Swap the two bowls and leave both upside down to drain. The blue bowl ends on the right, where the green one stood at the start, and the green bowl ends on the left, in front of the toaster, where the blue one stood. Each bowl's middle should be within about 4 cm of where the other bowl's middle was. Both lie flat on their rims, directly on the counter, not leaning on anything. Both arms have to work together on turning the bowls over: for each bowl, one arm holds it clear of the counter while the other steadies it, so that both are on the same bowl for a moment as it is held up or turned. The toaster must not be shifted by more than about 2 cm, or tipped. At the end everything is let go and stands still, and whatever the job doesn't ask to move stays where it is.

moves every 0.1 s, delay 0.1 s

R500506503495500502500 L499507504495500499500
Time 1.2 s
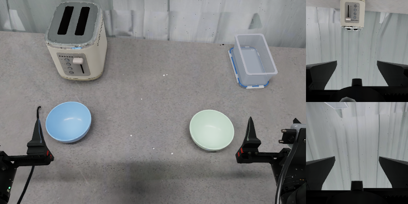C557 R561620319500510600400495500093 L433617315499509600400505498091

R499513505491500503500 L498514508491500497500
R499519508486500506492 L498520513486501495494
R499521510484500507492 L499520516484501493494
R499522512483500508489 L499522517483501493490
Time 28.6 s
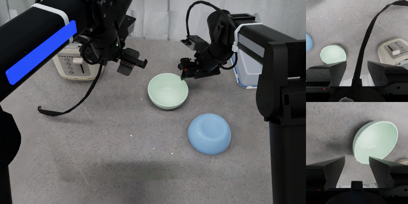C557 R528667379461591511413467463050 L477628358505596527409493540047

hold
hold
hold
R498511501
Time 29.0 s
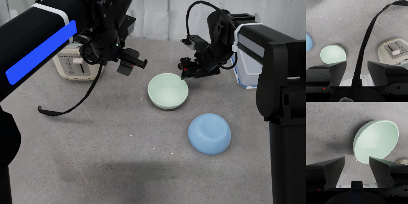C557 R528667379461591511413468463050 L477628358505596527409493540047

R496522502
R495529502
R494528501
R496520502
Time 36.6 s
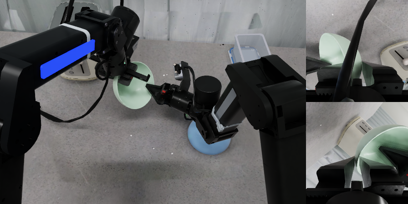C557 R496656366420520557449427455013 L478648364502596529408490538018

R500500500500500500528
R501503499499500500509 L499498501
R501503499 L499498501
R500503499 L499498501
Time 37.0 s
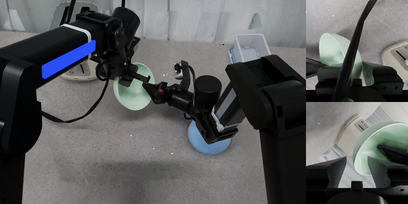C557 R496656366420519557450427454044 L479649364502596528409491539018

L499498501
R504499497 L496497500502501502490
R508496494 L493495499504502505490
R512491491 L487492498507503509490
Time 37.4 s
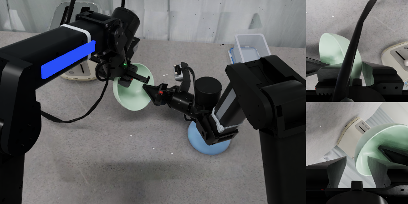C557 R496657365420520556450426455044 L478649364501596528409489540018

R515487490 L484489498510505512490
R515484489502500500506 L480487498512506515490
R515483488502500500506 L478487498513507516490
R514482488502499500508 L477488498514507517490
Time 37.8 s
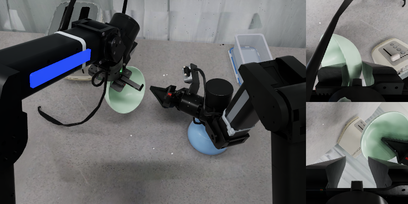C557 R502653361420521557449426456048 L472645361488592538414471543018

R513483488502499500506 L477489499514508517490
R513483488501500499509 L477491501514508517490
R513484488501500499506 L477492502514507517490
R513484488501500500509 L477494502515507517490
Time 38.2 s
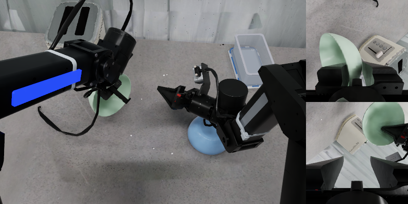C557 R506647357420520557450426455056 L464643359476583551426450546018

R512485488500499500506 L478494502515507517490
R511483488500499500510 L479494502515507517490
R512483488501499499507 L479493503515507517490
R512484487501500499510 L479492502515507517490
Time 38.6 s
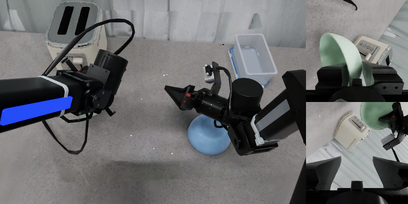C557 R512640352420520557450426455068 L455644357464566566446427543018

R512484487500500499507 L478491503516507517490
R511483487500499500510 L477491503516507517490
R511484488500499500507 L477491502516507517490
R511484487500499500510 L477497503516506517490
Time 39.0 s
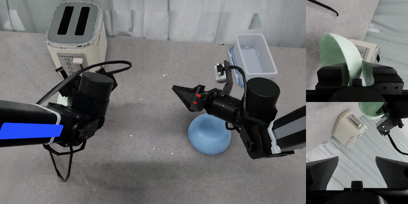C557 R516635348420520557450426455078 L447644356459549577465414537018

R511484487500500499507 L476503504516506517490
R509486489501500499508 L479513507513505512490
R507490492500499500505 L484518509511504508490
R505494495 L492514508507503504490
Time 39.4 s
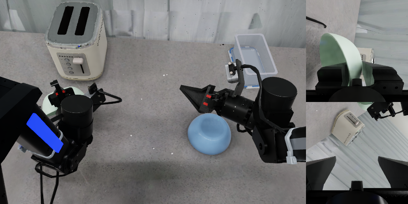C557 R520628343420519557450426455090 L438650356457528586488404525018

R502497497 L495512506505502501490
R501498499 L496513507504501499490
L496514505
R500498500 L497508503
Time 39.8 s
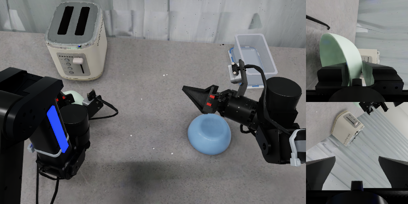C557 R521628342420520556450426455091 L435658359458524588492403523018

R500497500 L498500502
R500497500
L500499498497500498519
L501499497492500496519
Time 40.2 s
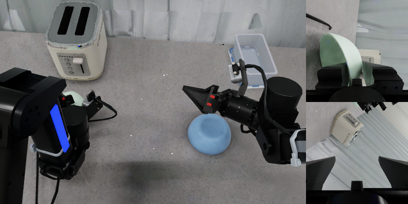C557 R521627342420520556450426455091 L435659359458523588491403522019

L501504495486500493534
L502512492481500491521
L502521489478500491530
L503525488478500490521
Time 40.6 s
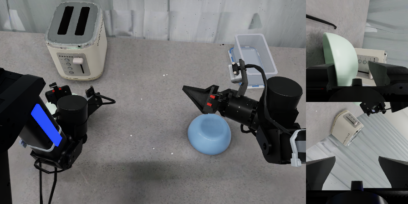C557 R521627342420520556450426454091 L435659359460537584485407534051

L503527486480500491526
L503526486481499491517
L506523483486499493510
L508519480491499495500
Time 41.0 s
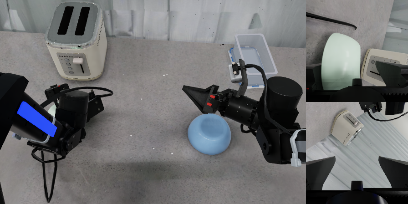C557 R521627342420519556450426454091 L437668354466563570475422558084

L510514477496500497500
L511511474
L511507475
L510503476
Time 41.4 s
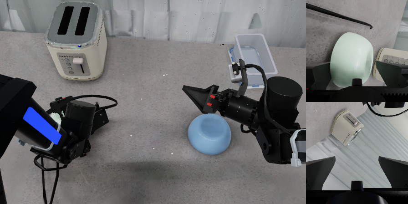C557 R521627342420519556450426454091 L440673347469569566473427563085

L510500475502498499500
L511498473502498499500
L508491479
L504485484
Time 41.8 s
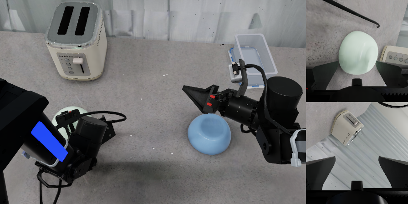C557 R521627342420519556450426454091 L446674337469568566473427563085

L501481491
L499484494
L498487496
L498489497
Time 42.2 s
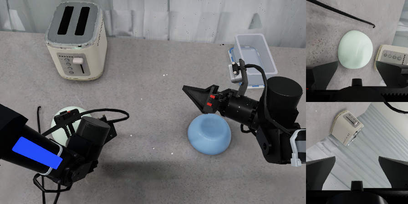C557 R521627342420519556450426454091 L447667334469568567472426562085

L499490498
L499492498
L499492498
L500492499
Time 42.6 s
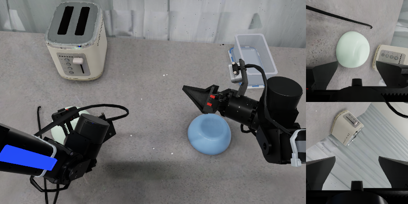C557 R521627342420519556450426454091 L447664333469568566472427562085

L500492500
L499495500
L499497500
hold
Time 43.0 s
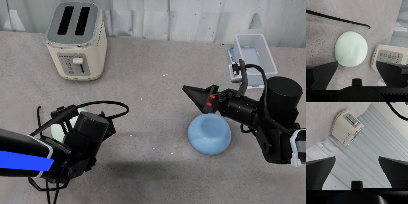C557 R521627342420519556450426454091 L447661333469568566472427562085

hold
hold
L493488495501505499500
L486478489501511499500
L481471484500517500505
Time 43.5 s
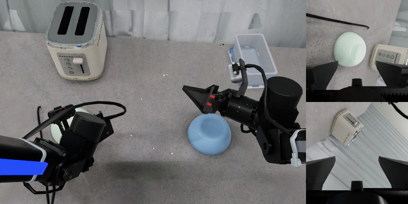C557 R521627342420519556450426454091 L445658331471568568473426562085

L481470482499521501505
L481470480498523502505
L482471479497524502500
L486478481497521502500
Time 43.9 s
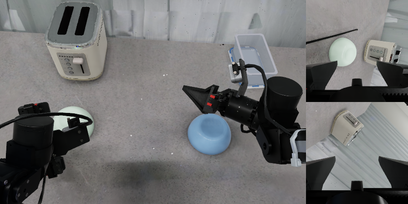C557 R521627342420519556450426454091 L436644326486565574486424564089

L491483483497519502500
L498491490497512501500
L503496496499507500500
L503501498499503500500
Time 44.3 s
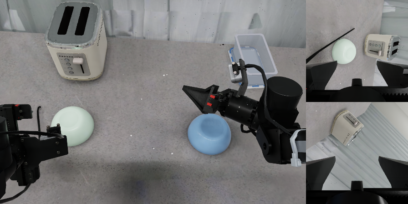C557 R521627342420519556450426454091 L432638321498567574498426567089

L502499500
L502500500
L502499500
L502499500
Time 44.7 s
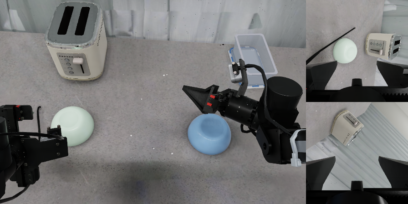C557 R521627342420519556450426454091 L432639320499568573499427568089

hold
hold
hold
hold
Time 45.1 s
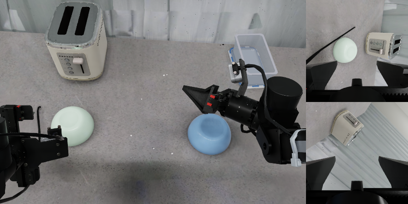C557 R521627342420519556450426454091 L433639320499568573499427568089

hold
hold
hold
hold
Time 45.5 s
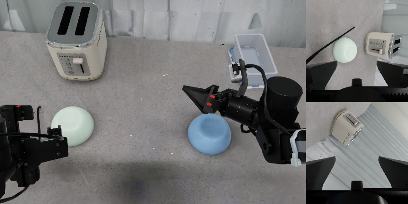C557 R521627342420519556450426454091 L433639320499568574499426568089

hold
hold
hold
hold
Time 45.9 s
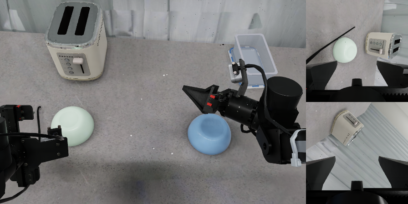C557 R521627342420519556450426454091 L433638320499568574499426568089

hold
hold
hold
hold
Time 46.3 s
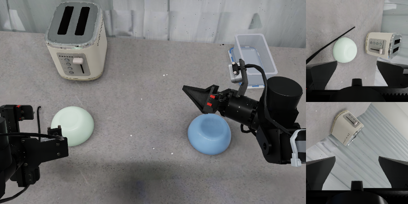C557 R521627342420519556450426454091 L433638320499568574500426568089

done
